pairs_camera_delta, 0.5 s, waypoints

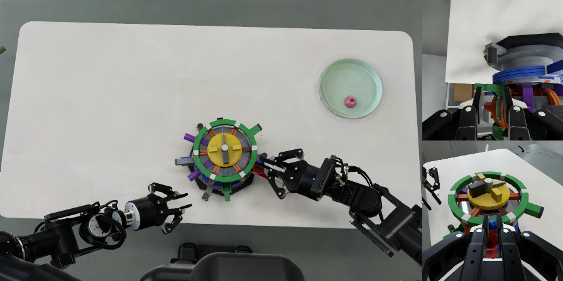R 130 56 1165, -82 -32 48, 45 -87 19, 13. L -70 162 1243, 76 -14 64, -34 -92 20, 27. Camera 1358, 0 -21 -98

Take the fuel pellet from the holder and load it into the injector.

R: position x=-2 y=+8 z=+19 rotation rx=+0.0 ry=+0.2 rz=-0.8 grip=-5 | L: position x=+0 y=+0 z=+0 rotation rx=+0.0 ry=+0.0 rz=+0.1 grip=+1
